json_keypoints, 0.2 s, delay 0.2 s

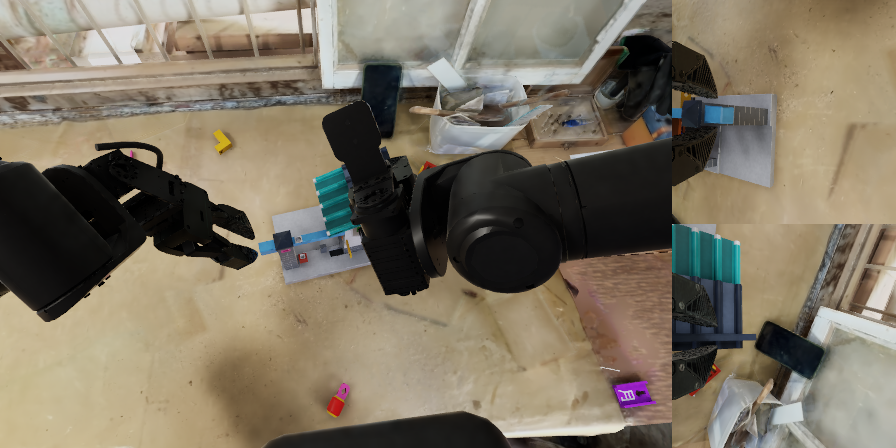R 466 -75 228, 74 -12 -67, 17 -92 34, 19. L 386 134 151, 5 -48 -88, 98 18 -5, 29. Camera 164 16 718, 40 -3 -91, -7 -100 0
{"right": {"points": [377.5, -61.3, 307.6, 462.7, -57.2, 221.1, 469.2, -93.1, 234.5]}, "left": {"points": [380.5, 191.5, 256.6, 409.8, 138.5, 150.2, 362.1, 129.9, 152.4]}}

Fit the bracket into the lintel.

{"right": {"points": [377.3, -61.2, 307.4, 462.7, -57.3, 221.0, 469.2, -93.1, 234.5]}, "left": {"points": [380.2, 196.0, 266.5, 410.6, 143.1, 160.3, 362.9, 134.4, 162.1]}}
